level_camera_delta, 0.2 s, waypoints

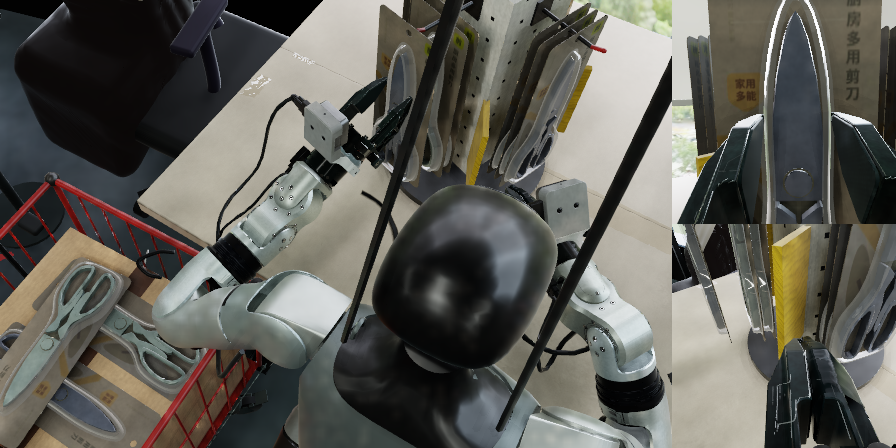R 215 696 464, -33 18 93, 94 2 33, 0. L 68 620 556, 69 -44 58, 65 0 -76, 37. Camera 870, 0 86 52, 100 0 0

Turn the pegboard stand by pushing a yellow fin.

R500500500 L504502505501500501463
